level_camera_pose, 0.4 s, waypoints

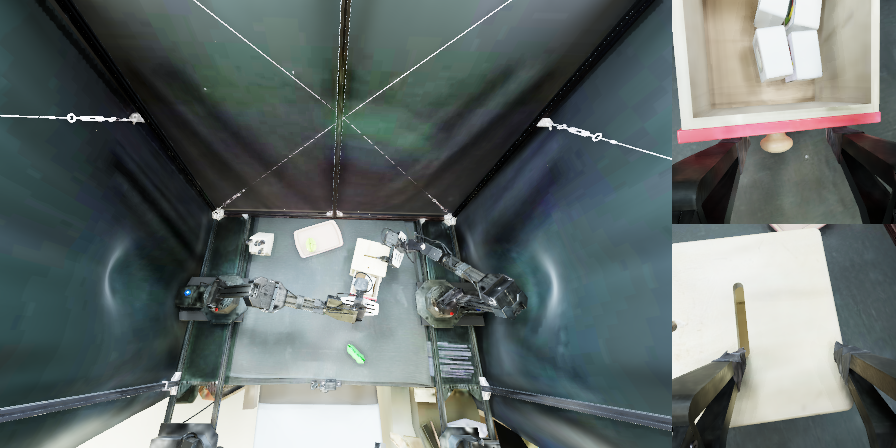R 228 1120 417, -65 72 23, 33 -1 94, 60. L 147 1172 207, 30 87 39, 95 -23 -22, 54. Camera 1241, 2 90 44, 100 -3 0
R557780354435572523533499594060 L537793302530587539595477478054

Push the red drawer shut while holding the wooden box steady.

R558783352437575520531500595060 L539797318529582549595480478054
